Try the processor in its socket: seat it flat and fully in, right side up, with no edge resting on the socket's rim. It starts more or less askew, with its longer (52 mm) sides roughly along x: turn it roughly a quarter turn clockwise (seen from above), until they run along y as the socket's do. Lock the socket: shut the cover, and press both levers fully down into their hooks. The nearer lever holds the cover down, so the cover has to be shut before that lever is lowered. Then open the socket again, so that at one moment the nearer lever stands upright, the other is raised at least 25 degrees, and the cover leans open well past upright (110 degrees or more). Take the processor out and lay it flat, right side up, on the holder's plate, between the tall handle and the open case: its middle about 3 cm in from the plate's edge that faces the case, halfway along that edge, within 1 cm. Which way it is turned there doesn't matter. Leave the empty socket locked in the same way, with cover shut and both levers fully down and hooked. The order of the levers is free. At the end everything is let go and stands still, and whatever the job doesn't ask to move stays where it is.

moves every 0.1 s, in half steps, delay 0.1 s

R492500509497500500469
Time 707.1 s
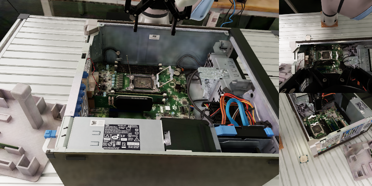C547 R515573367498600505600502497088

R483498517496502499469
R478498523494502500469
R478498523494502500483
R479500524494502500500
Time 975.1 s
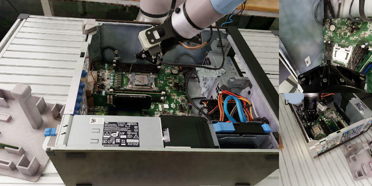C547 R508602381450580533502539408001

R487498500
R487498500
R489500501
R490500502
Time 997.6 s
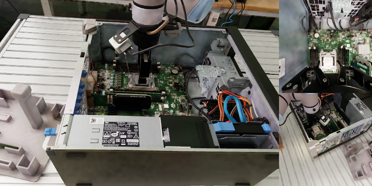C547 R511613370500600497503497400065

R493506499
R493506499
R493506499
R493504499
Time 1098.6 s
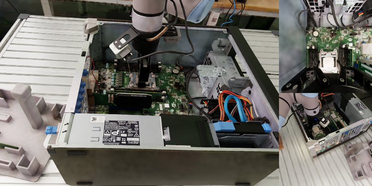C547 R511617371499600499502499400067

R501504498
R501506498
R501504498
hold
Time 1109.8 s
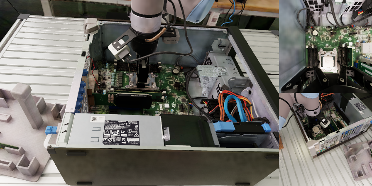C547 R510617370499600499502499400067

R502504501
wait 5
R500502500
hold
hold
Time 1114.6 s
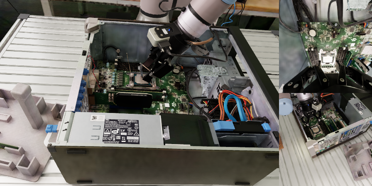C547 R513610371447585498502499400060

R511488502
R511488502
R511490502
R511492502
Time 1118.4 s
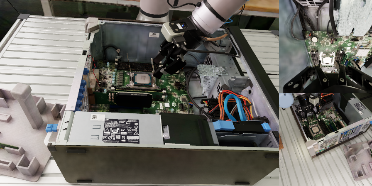C547 R520606371446584497502498400060

R506500502
R507500501
R507500501
R507500501
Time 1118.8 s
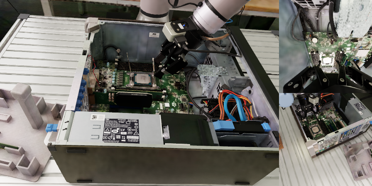C547 R521606371446584497502498400060

R507500501
R504500501
hold
hold
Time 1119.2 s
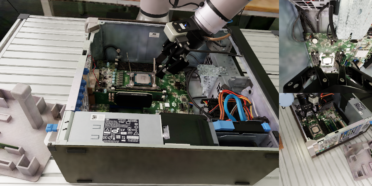C547 R522606371446584498502498400060

hold
R504500501
R507500501
R509500502
R508500499
R506500500500500503507
R505500497500500503507
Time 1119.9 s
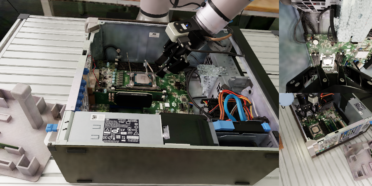C547 R523606372446584498502499400050

R504498498500500500507
R505498497
R506498500
R504498498
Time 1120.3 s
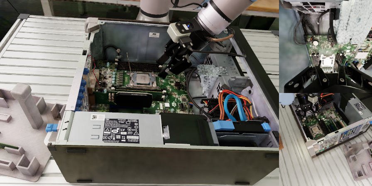C547 R524606372446584498502499400057

R506498500
R505498497
R507500498
R505500497
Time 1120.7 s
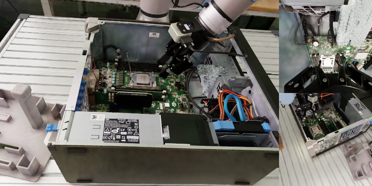C547 R525606372446584498502499400057

R506500500
R504500498
R506500500
R504500498
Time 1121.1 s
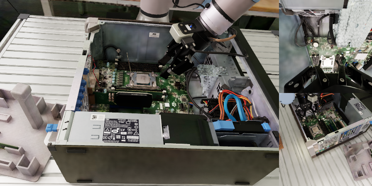C547 R526607372446584498502499400057

hold
hold
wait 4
R490504499499500492510
R479508500500500482510
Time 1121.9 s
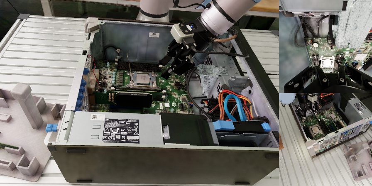C547 R526607371446584498502499400057

R469512499501500472510
R479508500501500480500
R480508499500500482500
R479510500500500479500
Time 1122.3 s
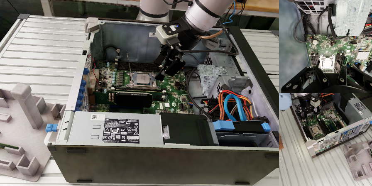C547 R522608371458591498502499400067

R470512501499500473500
R480508501500500482500
R483508501500500484500
R484508500500500482500
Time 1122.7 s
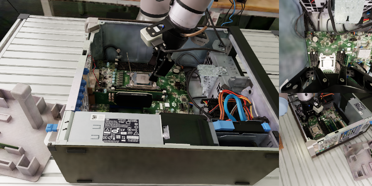C547 R518610371470595498502499400067

R479510500500500479500
R480508501501498480500
R486506501500498487500
R489506501500500487500
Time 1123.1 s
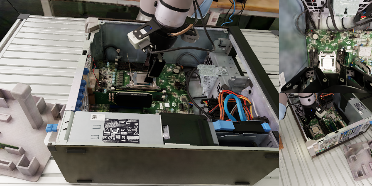C547 R515611371481598499502499400067

R489504498499500489500
R486506501500500487500
R487504500499500489500
R487504500499500489500
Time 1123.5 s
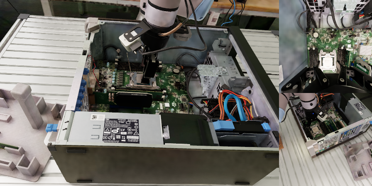C547 R513612371489599499502499400067

R489504498499500489500
R490502499501500490500
R493502499501500493500
R493502499
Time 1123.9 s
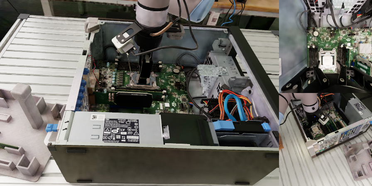C547 R511613371496600499502499400067

R493504499500500497500
R493504499498500496500
R494504500
R496504502
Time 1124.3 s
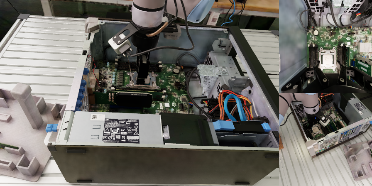C547 R509614371498600498502498400067

R497504500501500498500
R496504499
R497504500
R497504500
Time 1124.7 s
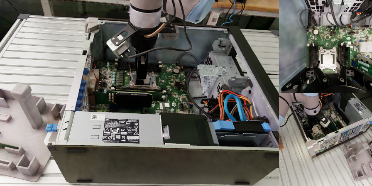C547 R509614371499600499502499400067

R497504500
R497506500
R496506502
R497506500
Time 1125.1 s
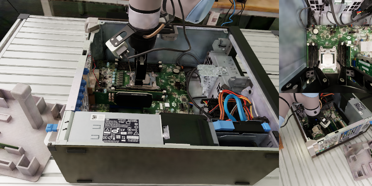C547 R508615371499600499502499400067

R497506500
R499504502
hold
hold
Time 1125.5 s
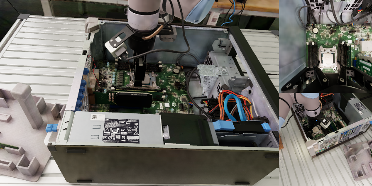C547 R508616371499600499502499400067

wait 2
R500502500
R500504500498500499500
R500504500
R500506500
R500504500
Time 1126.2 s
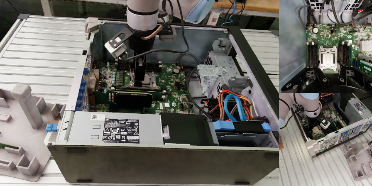C547 R508616371499600498502498400067

R500506500
R502504501500502500500
R500506500
R502504501
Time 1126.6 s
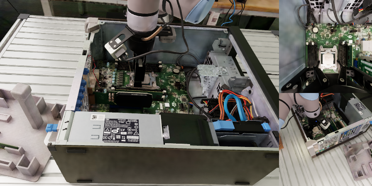C547 R508617371499600498502498400067

R500504500
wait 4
R500500503
R500500503500500500492
R499500502500500500492
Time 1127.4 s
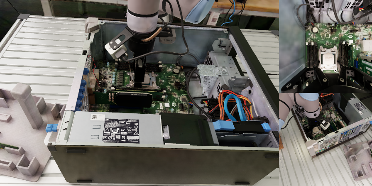C547 R508618371499600498501498400067

R500500500501500498492
hold
hold
hold
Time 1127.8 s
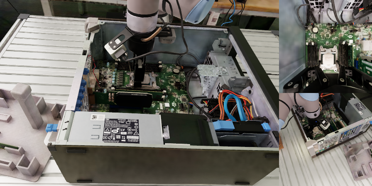C547 R508618371500600498501498400060

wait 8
R500500500500500506500
R500498500501500508500
R500496500500500513500
R500496500501500511500
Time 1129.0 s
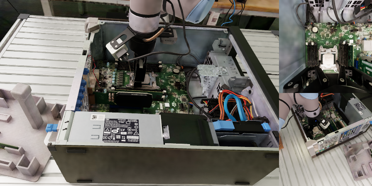C547 R508617371496600499501499400060

R500496500500500513500
R500496500500500513500
R500496500500500513500
R500496500501500511500
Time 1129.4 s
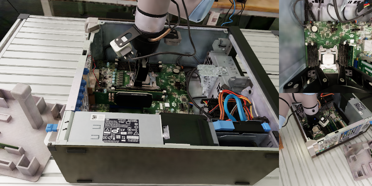C547 R508617371489599498501499400060

R500496500501502511500
R500496500499500510500
R500496500500500513500
R500496500500500513500
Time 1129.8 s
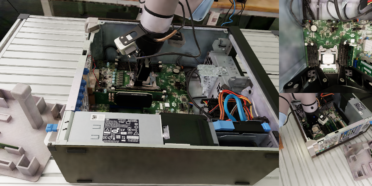C547 R508616371482598499501499400060

R500494500500500513500
R500496500499500510500
R500498500499500507500
hold
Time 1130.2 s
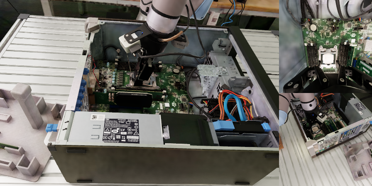C547 R508615371475597498501498400060

hold
hold
hold
R500498500500500506500
R500496500501500508500
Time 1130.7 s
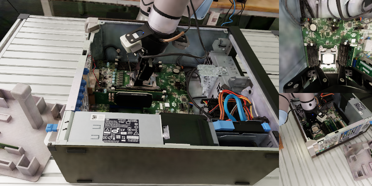C547 R508615371474596498501498400060

R498496499501500511500
R498496499501500511500
R498496499500500513500
R498496499500500513500
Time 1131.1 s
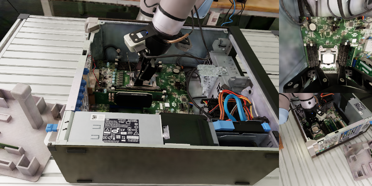C547 R508615371467594499501499400060

R498496499500500513500
R498496499501500511500
R498496499500500513500
R498496499501500511500
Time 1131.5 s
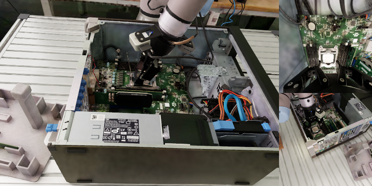C547 R508614371460592498501499400060

R498496499500500513500
R498494499499500510500
R498494499500500513500
R498494499500500513500
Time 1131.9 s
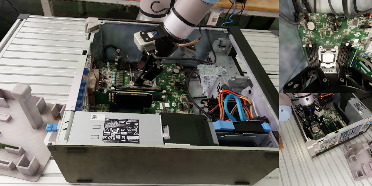C547 R508614371454589498501499400060

R498496499500502513500
R498496499500500513500
R498496499499500507500
hold
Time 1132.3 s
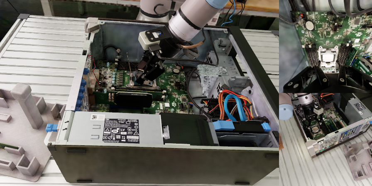C547 R508613371447585498501499400060

hold
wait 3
R496498499
R496498499
R494496498
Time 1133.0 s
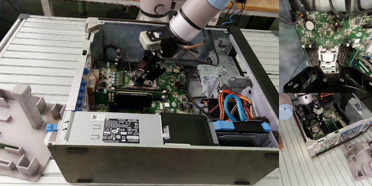C547 R508613371447585498501499400060

R493496499
R493496499
R493496499
R496496499
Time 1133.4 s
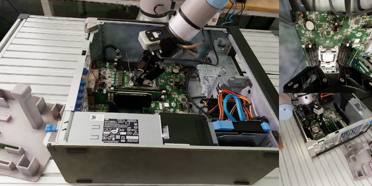C547 R508613371447585498501499400060

R496496499
R496496499
R496496499
R496498499
R496498499
R496498499
R496496499
R496496499
R496498499
R496498499
R496498499
R497498500500502497500
R497500500500502494500
R498500499501500490500
R498502499501500490500
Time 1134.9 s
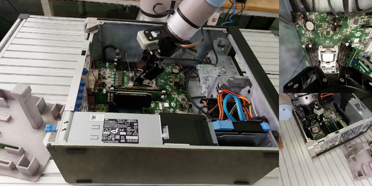C547 R507613371450586498501498400060

R498502499501500490500
R500502500499500489500
R501502498499500489500
R501502498499500489500
